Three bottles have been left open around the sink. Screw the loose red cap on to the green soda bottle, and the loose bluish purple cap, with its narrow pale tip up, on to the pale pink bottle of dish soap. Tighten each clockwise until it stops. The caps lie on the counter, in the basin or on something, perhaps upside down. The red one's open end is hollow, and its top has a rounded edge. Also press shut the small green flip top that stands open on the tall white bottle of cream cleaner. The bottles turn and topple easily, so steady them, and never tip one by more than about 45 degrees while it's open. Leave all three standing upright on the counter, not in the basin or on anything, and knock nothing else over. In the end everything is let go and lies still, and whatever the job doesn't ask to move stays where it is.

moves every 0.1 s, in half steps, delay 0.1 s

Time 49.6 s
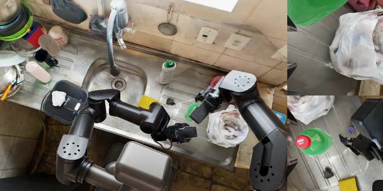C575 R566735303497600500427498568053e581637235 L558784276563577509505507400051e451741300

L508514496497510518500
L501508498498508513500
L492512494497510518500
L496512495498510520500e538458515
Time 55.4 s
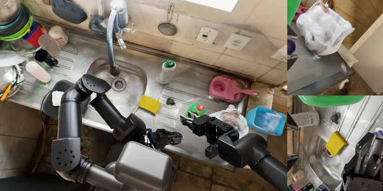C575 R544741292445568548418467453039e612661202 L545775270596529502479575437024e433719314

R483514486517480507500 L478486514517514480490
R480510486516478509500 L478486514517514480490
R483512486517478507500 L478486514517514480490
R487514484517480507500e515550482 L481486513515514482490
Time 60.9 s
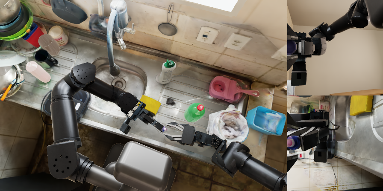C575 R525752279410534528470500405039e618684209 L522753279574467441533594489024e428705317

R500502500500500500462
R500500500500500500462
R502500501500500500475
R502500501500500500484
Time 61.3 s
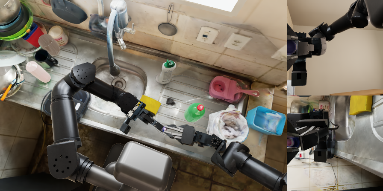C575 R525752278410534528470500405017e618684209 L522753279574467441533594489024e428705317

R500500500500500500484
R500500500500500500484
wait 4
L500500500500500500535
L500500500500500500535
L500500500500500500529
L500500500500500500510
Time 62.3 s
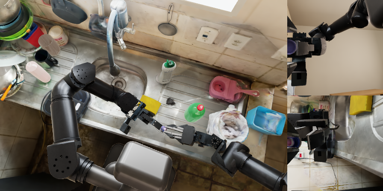C575 R525752278410534528470500405017e618684209 L522753279574467441533594489056e428705317

hold
hold
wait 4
L477504518499498502500
L453510535496496502500
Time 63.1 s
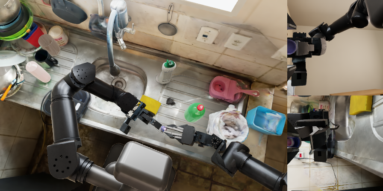C575 R525752278410534528470500405017e618684209 L521753280574467441533594488058e426704317

L443514546494494501500
L465510529
L464496524490488503540
L449480528478482504540e427500478
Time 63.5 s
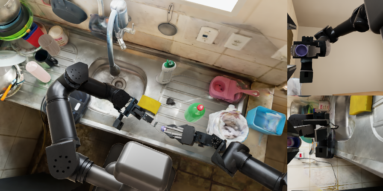C575 R525752278410534528470500405017e618684209 L512754287577465447532594486070e419704315

L454482524480486503536e433504477
L457480523482484502518
L449472528477480501507
L458480522482484502500
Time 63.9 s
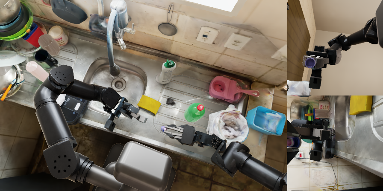C575 R525752278410534528470500405017e618684209 L502751292583461461532592477105e408704311

L458480522482484502500
L447474526476482503500
L456482521482484502500
L458480522483484500500e442500457
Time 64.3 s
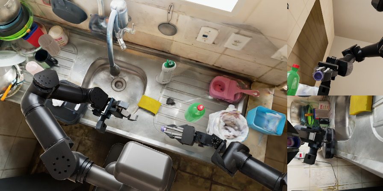C575 R525752278410534528470500405017e618684209 L492747298588458480534588467106e394702303

L447474526477482501500e431500444
L457480523482484502500
L458480522482484502500
L447476526477480501500
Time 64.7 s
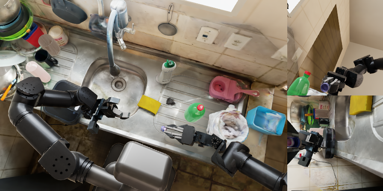C575 R525752278410534528470500405017e618684209 L483743302590458495537583459106e385702295

L456484521483484500500
L455486522484484498500
L444486527478480499500
L452490523483484500500
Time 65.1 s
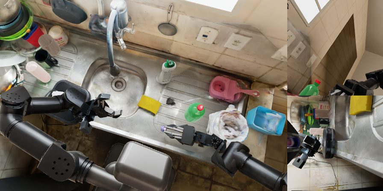C575 R525752278410534528470500405017e618684209 L471740308590460515542576451106e375701283

L452494523484484498500
L442496527480480498500
L451500522484484498500
L449504520484484498500
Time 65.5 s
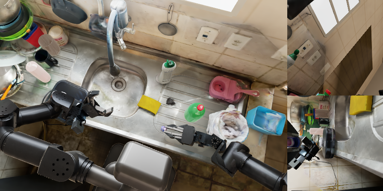C575 R525752278410534528470500405017e618684209 L461740312587462531549569447106e369702271

L440506526480480498500
L451506522484484498500
L450506519484486498500
L439506523481482496500
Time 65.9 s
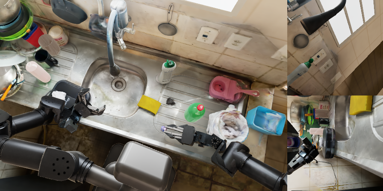C575 R525752278410534528470500405017e618684209 L452741317583465544556562445106e366702264

L450508519484484498500
L457508516486488500500
L451508517485486497500
L439512521482482497500
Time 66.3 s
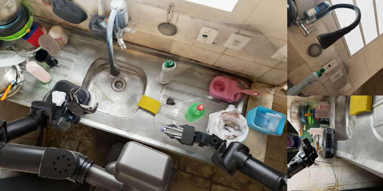C575 R525752278410534528470500405017e618684209 L441742321576470557563554444106e364701258

L435514523481482496500
L450512516485486497500e499486494
L452512515484486498500
L442514520482484497500
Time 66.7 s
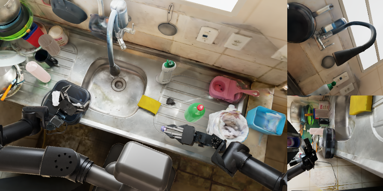C575 R525752278410534528470500405017e618684209 L429744325568475569571545446106e364698255

L451512514487486498500
L451514514487486498500
L440514519483484496500
L435518520482484495500
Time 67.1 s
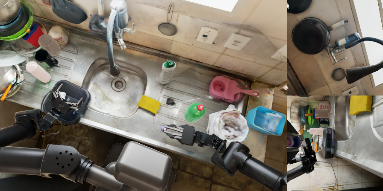C575 R525752278410534528470500405017e618684209 L418747329559482579578537450106e363696253

L436518518482484495500
L436520518481484496500
L436520518481484496500
L463514508490490498500
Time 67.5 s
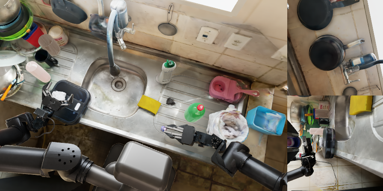C575 R525752278410534528470500405017e618684209 L402751335546493589587526457106e363693254

L464514509490492498500
L446516518485488494500
L434520517483484496500
L461514510490490498500
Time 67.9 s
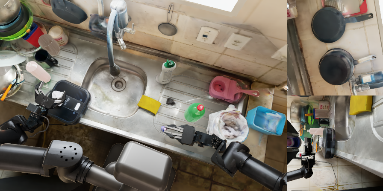C575 R525752278410534528470500405017e618684209 L392753337538499592591520463106e363691255

L461514510488492496500e499494487
L444516517485488494500e497492483
L436516518486484492500
L463510511491490496500
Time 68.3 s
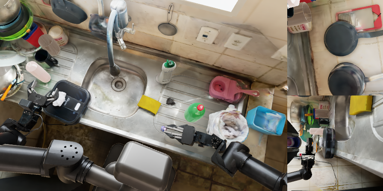C575 R525752278410534528470500405017e618684209 L379757341529508595595513471106e363689253

L463510511489492495500
L444514517486486492500
L442514516486486495500
L471506509492494497500
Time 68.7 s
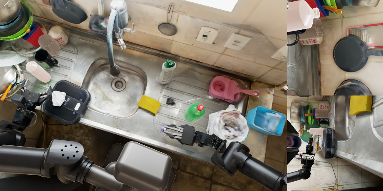C575 R525752278410534528470500405017e618684209 L370760343522515596597507477106e363687253

L476504510493494495500
L469508510492492494500
L471504509492494497500
L477504508494494498500
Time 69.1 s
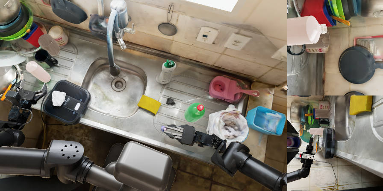C575 R525752278410534528470500405017e618684209 L363762345517522596598503482106e363686251

L480502508497496498500
L484502506497498498500
L485500507498496499500
L487498508498496499500
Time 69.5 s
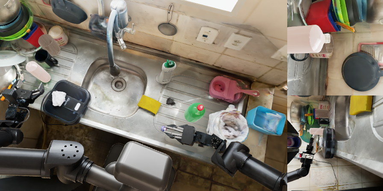C575 R525752278410534528470500405017e618684209 L359763346514524596599501485106e363685251

L487500508
L487500508498498499500
L494502505
L499498504
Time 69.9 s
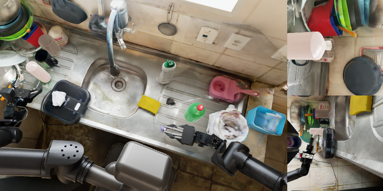C575 R525752278410534528470500405017e618684209 L356764347513526596599501486106e363685251

L500496503
L500498503
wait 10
R511496498500500497490
R523490494
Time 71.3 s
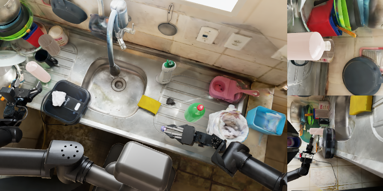C575 R526752278410535527471500404017e618684208 L356764347513526596599500487106e363685251

R526486494
R516488502501500496490
R507492505499500492490
R496486512496496478490
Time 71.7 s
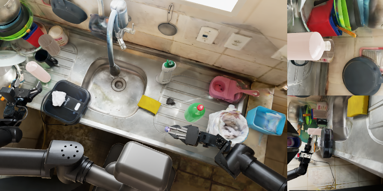C575 R529750278411537527470500404016e618682205 L356764347513526596599500487106e363685251

R491484516493492465490
R488472521495490462490
R491472520496490461490
R491474516496490461490
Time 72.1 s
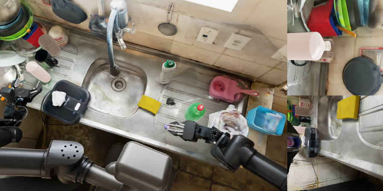C575 R528748281424561520474499403016e613668212 L356764347513526596599500487106e363685251

R492474514496490461490
R494476513494492459490
R492476511494492459490
R494474513497490459490
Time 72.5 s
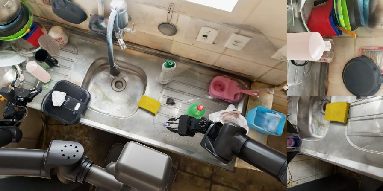C575 R527744283443581512479500402016e601651221 L356764347513526596599500487106e363685251

R495474514495492458490
R494476513494494459490
R494476513496492461490
R493476510494492459490
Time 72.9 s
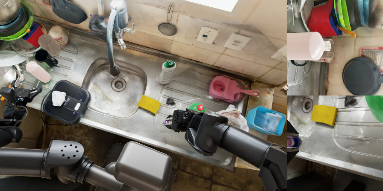C575 R527739285468595505483500401016e583636229 L356764347513526596599500487106e363685251

R492474511495494458490
R490476510497494459490
R489476509496494461490
R493486507497496476490e453494518
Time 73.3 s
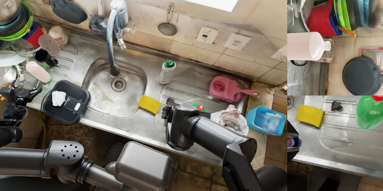C575 R525735286497600499486499401016e565628233 L356764347513526596599500487106e363685251

R495494507500498493490e496506512
hold
hold
hold
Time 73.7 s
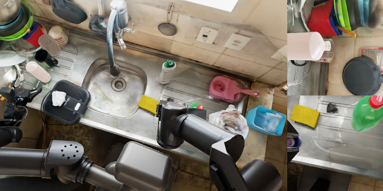C575 R525734287500600499487499401016e561628235 L356764347513526596599500487106e364687253

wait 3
L503512534e502514521
L509530599e508544562
L518530618e513550572
L516508568e508526540
L503500517
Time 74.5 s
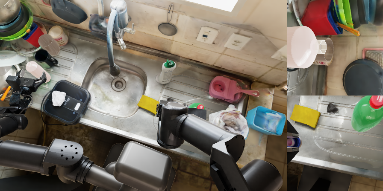C575 R525734287500600499487499401016e561628235 L358768363513526596599500486106e365692260

hold
L497502498
L500502497
L500502497
L498502499498498499460
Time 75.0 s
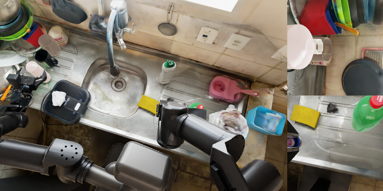C575 R525734287500600499487499401016e561628235 L358768364513526596599500487106e365693261

L498502499498500499460
L501500498500500500460
L500500500500500500460
L500500500500500500460
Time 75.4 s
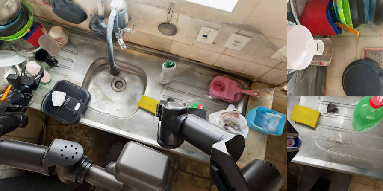C575 R525734287500600499487499401016e561628235 L358768364513526596599500487062e365693261

L500500500500500500460
L500500500500500500460
L500500500500500500460
hold
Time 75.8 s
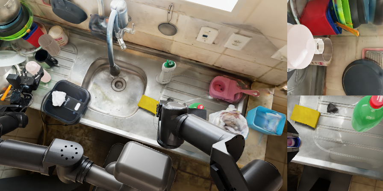C575 R525734287500600499487499401016e561628235 L358768364513526596599500487059e365692261

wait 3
L501482498
L501462498
L522442496503506500490
L547438492502514497490
L562452502503514495490
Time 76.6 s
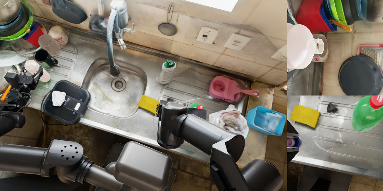C575 R525734287500600499487499401016e561628235 L361761363516527595599500483059e364688256

L566466514505510493490
L571474518503510492490
L542482510502508497490
L542484513502506497490
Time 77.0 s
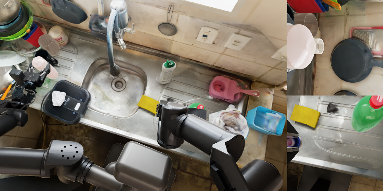C575 R525734287500600499487499401016e561628235 L374755365525524594597496475059e364685254

L557486516502506494490
L575480521503510492490
L548488515503506495490
L547486509503506495490
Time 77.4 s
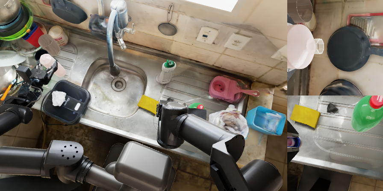C575 R525734287500600499487499401016e561628235 L386753368530522593595493471059e364685255

L563488505500508493490
L579484506501512491490
L550486506502508494490
L548490502501508496490
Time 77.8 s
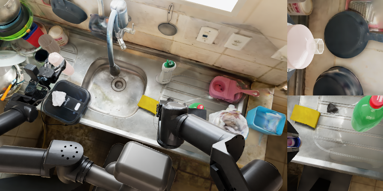C575 R525734287500600499487499401016e561628235 L397751368537521591593489465059e364686257

L563490498501510496490
L579486495500512493490
L549488496501506496490
L548490495501508496490
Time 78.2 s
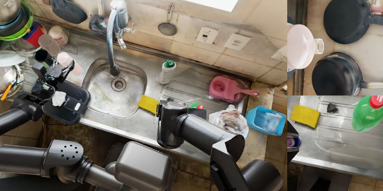C575 R525734287500600499487499401016e561628235 L409750367542521588591486460059e364686258

L563490490499510494490
L578488486500512493490
L549490493501508496490
L547492489501508496490
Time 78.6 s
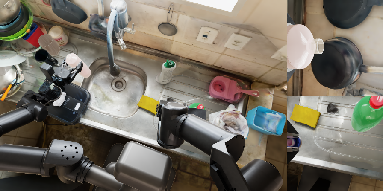C575 R525734287500600499487499401016e561628235 L419750365548521585588483455059e364687259

L560492481499510494490
L574492474497512493490
L546494483501508496490
L542496475500508497490
